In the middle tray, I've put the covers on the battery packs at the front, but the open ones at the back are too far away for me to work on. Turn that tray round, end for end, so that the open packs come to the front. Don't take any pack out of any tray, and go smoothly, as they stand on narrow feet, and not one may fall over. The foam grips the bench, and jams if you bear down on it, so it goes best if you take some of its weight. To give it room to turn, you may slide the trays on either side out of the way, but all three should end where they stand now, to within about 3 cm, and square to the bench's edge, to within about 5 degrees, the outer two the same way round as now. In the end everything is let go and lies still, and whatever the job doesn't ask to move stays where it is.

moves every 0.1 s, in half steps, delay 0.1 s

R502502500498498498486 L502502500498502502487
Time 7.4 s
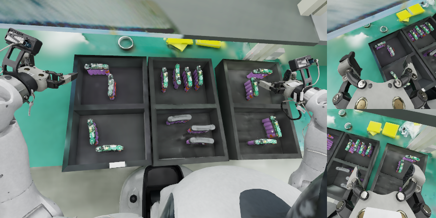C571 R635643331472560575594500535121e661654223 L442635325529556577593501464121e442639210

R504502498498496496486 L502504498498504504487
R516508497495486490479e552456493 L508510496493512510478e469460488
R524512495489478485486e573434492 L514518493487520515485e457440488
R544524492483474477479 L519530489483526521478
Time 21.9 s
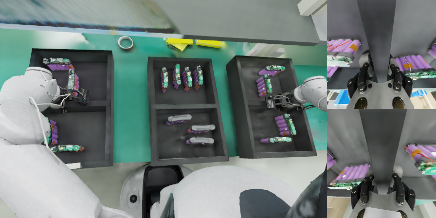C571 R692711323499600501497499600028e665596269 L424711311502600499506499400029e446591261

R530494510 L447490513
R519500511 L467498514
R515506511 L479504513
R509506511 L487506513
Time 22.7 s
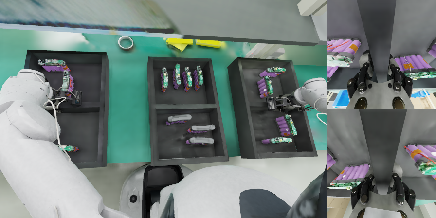C571 R696716323500600501497499600028e664603270 L417716311502600500506500400029e448598263

R504504506 L490500507502498502490
R504502504500500498490 L491498510
R504500502e490502507 L491496510502500502490
R506498500 L493496510
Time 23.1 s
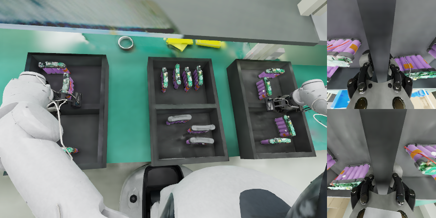C571 R696718322500600500497500600028e664604270 L416718310501600498506498400029e448600263

R506498500500498498490 L494494508502500500490
R506498500 L492494508
R506496500498500498525 L492494508502500502518
R506496500498500498525 L492492508502500502518
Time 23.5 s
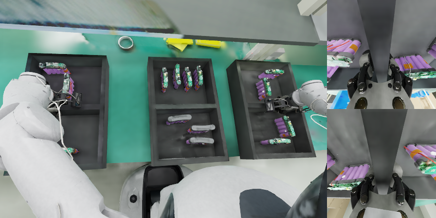C571 R696718322500600500497500600029e663604270 L416718309502600498506498400029e449600263

R504496502500500498521 L492492508502500502516
R500502496498500500505 L498498502
R500502494
R502502494
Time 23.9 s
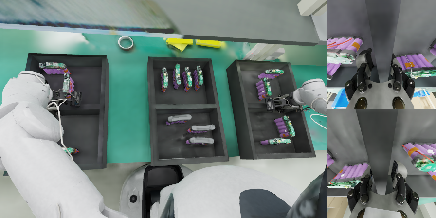C571 R697717323500600501497499600051e663604271 L416717310501600499506499400045e449600263

R500502496
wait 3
R500490498 L500490500
R500478498 L500478500
R502442502 L500444502
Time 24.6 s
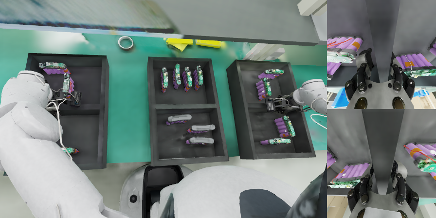C571 R697717322501600499497501600051e663602270 L415716311501600499506499400045e448598263

R502414502 L500418500
R490408507 L512414509502504500500
R478420507 L526424509500510500500
R456452504 L551454513500520498500
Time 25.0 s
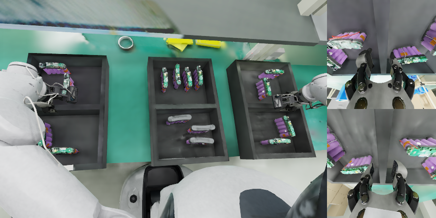C571 R695702322501600499497501600051e665590268 L417702311500600499504499400045e446586261

R440476501 L565480518502526500500
R448492499 L554496509500520500500
R446494503 L554496509498520498500e525480519
R440496503502498500500 L563498514500526500500e531480522
